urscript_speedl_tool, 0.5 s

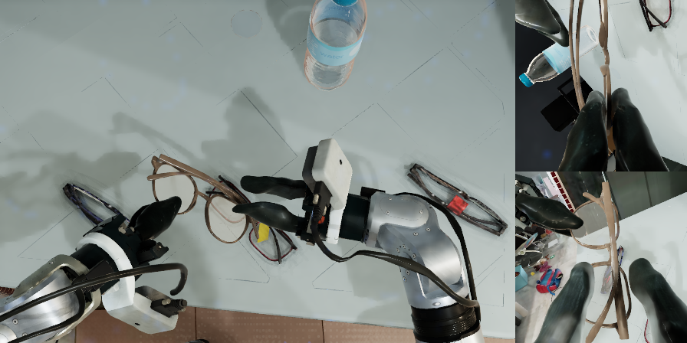R -11 704 183, -97 9 22, 24 37 90, 22. L -93 691 166, 53 55 65, -67 74 -7, 3. Camera 847, 0 96 29, 100 0 0

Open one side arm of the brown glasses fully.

speedl(in_tool([-0.001, 0.000, 0.002, 0.00, 0.00, -0.01]), a=5) # right
rq_move(173) # right
speedl(in_tool([0.000, 0.000, 0.000, 0.00, 0.00, 0.00]), a=5) # left
rq_move(255) # left
